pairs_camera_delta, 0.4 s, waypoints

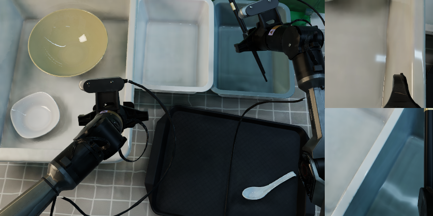R 219 -182 973, -26 -20 94, 90 -40 17, 10. L -100 3 873, 0 -22 98, 100 -7 -2, 33. Camera 1015, 0 -38 -93

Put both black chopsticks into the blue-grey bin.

R: position x=+17 y=-8 z=+59 rotation rx=-0.6 ry=-0.2 rz=-0.2 grip=-10 | L: position x=+0 y=+0 z=+0 rotation rx=+0.0 ry=+0.0 rz=+0.1 grip=+2
